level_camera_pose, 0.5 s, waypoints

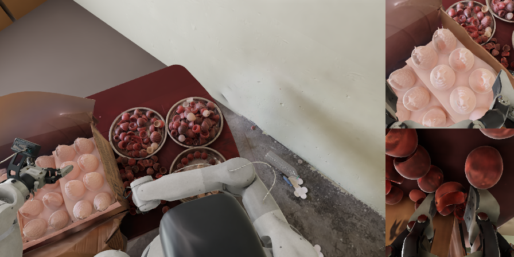R -227 1149 196, -24 97 4, 41 14 -90, 37. L -448 827 278, 24 58 78, 95 2 -30, 126. Camera 1169, -1 91 42, 100 1 0
R443787299476597504541514410037 L388707320524558578595502470126

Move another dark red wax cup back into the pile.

R445782299476597504541514410000
